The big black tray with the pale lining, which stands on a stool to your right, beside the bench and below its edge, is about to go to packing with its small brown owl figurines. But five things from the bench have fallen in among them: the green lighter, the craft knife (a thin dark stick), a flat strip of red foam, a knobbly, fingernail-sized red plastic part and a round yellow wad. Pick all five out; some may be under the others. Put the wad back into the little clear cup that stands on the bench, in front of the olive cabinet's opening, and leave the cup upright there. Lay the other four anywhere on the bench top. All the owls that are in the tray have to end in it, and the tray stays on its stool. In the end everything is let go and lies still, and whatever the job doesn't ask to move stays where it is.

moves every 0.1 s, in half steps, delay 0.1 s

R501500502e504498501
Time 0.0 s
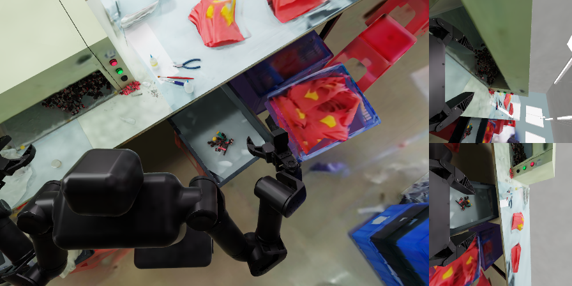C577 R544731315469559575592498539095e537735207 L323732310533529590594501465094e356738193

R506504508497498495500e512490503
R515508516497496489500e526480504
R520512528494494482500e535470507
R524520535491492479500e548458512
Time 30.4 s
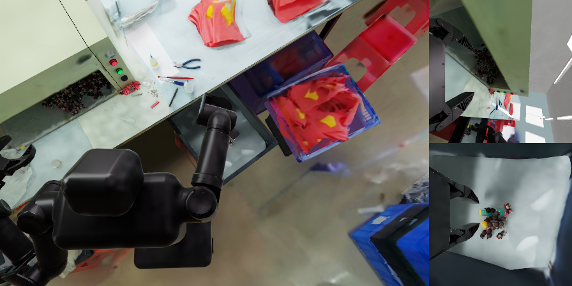C577 R509846348500600501430500428055e507706317 L323732310533529590594501465094e356738193

hold
hold
hold
R500506500500500500486
R502512500500500500486
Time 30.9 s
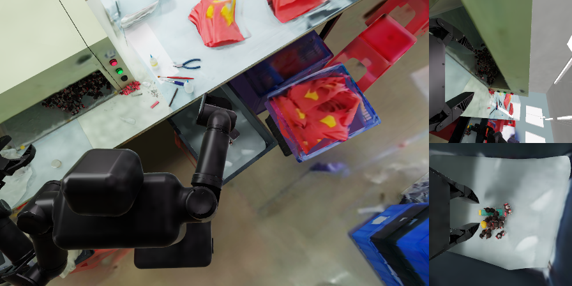C577 R509846347500600501430500428054e507706317 L323732310533529590594501465094e356738193

R502514500500500500475
R502516500500500500481
R500518500500500500488e511524490
R500520500500500500495e513526489
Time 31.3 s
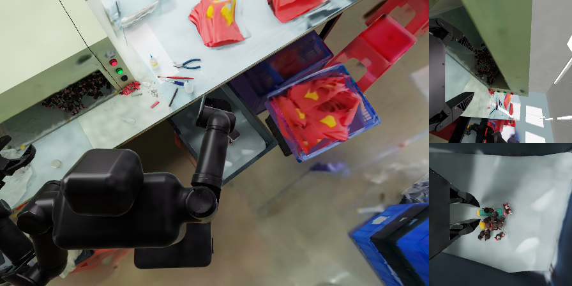C577 R509849347500600500431500428031e507709316 L323732310533529590594501465094e356738193

R500520502
R500522500
R502518499
R498516500
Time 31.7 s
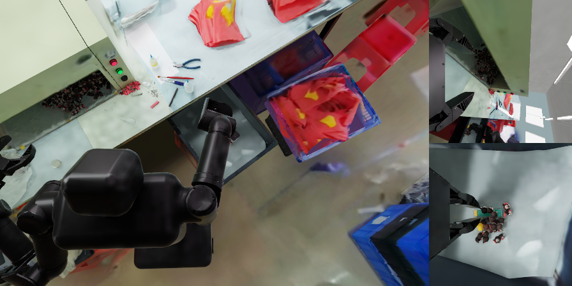C577 R509853347499600501430500428028e508714315 L323732310533529590594501465094e356738193

R500508502500500500483
R500504500500500500483e508508494
R500500500500500500487e509504496
R500500500500502500492
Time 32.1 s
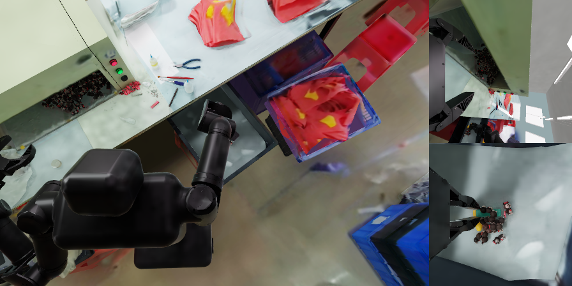C577 R509854347499600500431500428020e508716314 L323732310533529590594501465094e356738193

R502500500500500498492
R502502500500500498492
R494494507
R486488513
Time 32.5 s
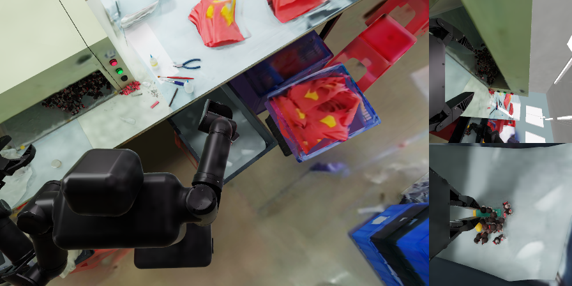C577 R509854347500600500431500428020e508716314 L323732310533529590594501465094e356738193

R478478523
R470472530
R474460529e506474510
R478450523e516464510
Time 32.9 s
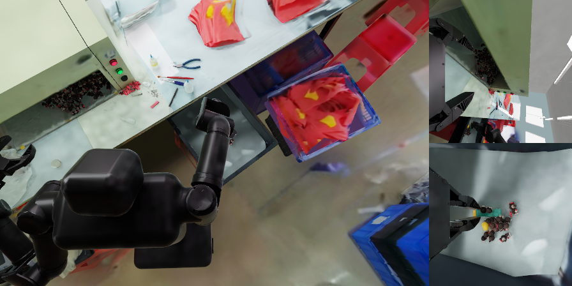C577 R505850351501600500431500428020e506713315 L323732310533529590594501465094e356738193

R485444517
R489442510
R499464506
R499486504
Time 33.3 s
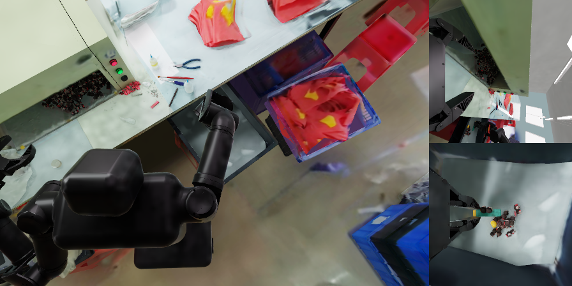C577 R502839354500600501431501428020e509705317 L323732310533529590594501465094e356738193

hold
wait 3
R509506498
R515512498
R513510499
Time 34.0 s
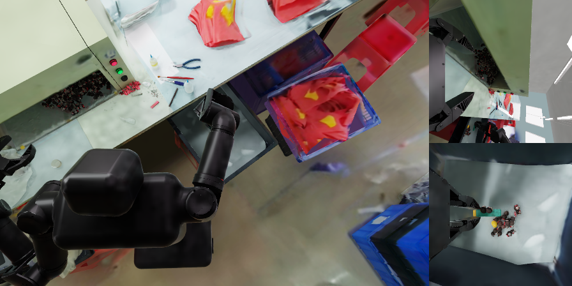C577 R503840353500600500431500428020e510704317 L323732310533529590594501465094e356738193

R513508499
R512510501
R515512498
R511508499e512512493
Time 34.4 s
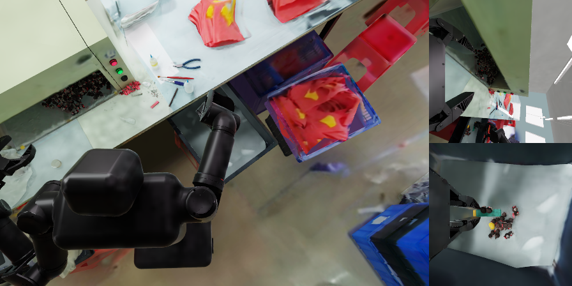C577 R505842353500600500431500428020e511706316 L323732310533529590594501465094e356738193

R510506501500500502490e517512492
R506506501
R506508500499500504490
R506508500497500514490
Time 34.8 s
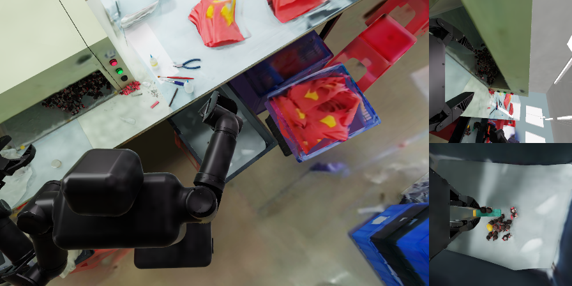C577 R507843353498600500431499428020e514708315 L323732310533529590594501465094e356738193

R508506500497500522490
R512506501497502520490
R509506498498502518490
R506506500498500518490
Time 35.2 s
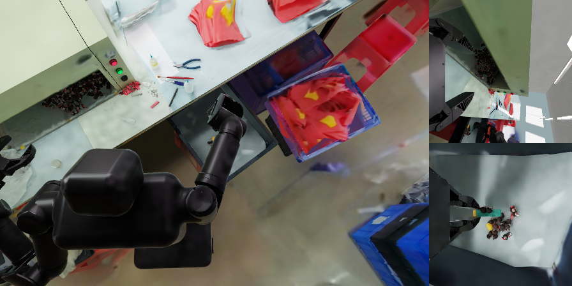C577 R507844352485599497431488428020e517711313 L323732310533529590594501465094e356738193

R508506500498500516490
R505504503499500514490
R504504501496500516490
R506506501498500516490
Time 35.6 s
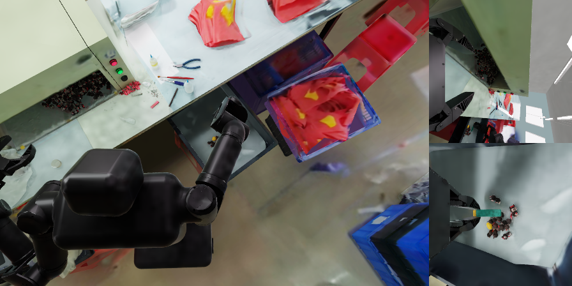C577 R508845352473596495434478429020e519715311 L323732310533529590594501465094e356738193

R508508502499500514490
R508506500498500516490
R505504503499500510490
R504506501498500508490
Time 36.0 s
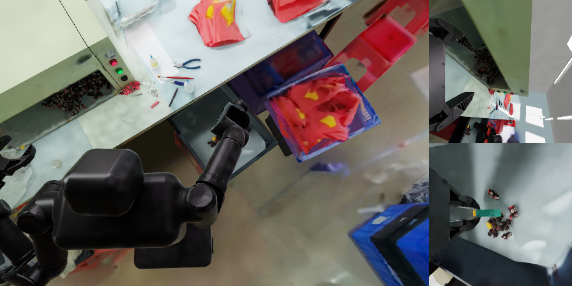C577 R509846352463593493436469429020e519722307 L323732310533529590594501465094e356738193

R498504501497500514490
R500506502498500516490
R502506499503502513490
R502506499503500505490
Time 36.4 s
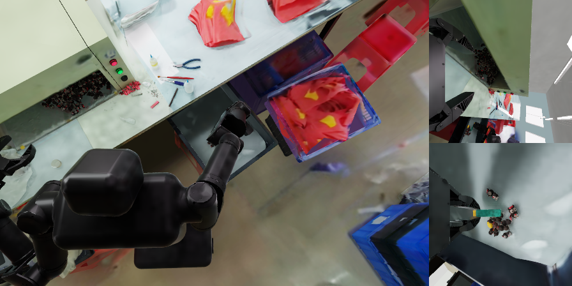C577 R509846352454588491440462430020e515731302 L323732310533529590594501465094e356738193

Re485526484
R497500503e484522488
R491500504e490514491
Re496510493
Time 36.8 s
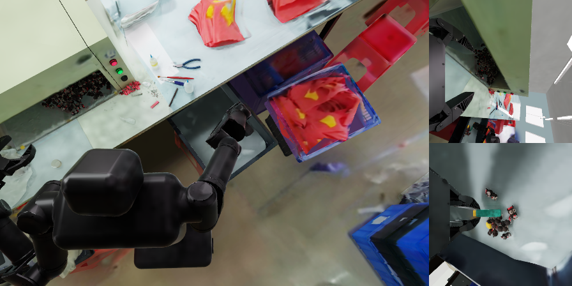C577 R509847352453588492441462429020e514735300 L323732310533529590594501465094e356738193

hold
hold
hold
hold
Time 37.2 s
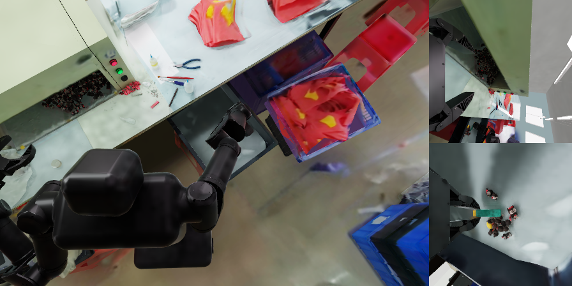C577 R509847352453588492440462430020e514735300 L323732310533529590594501465094e356738193

hold
hold
R503484503500504500490
R498464500
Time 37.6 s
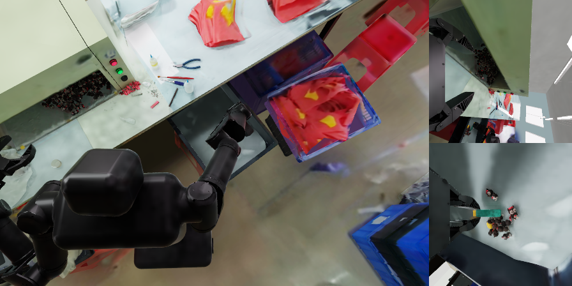C577 R509847352453588492440462430020e516732300 L323732310533529590594501465094e356738193

R494428500500506498490
R482412498501512494490
R482400499502518492490
R478398497500520492490
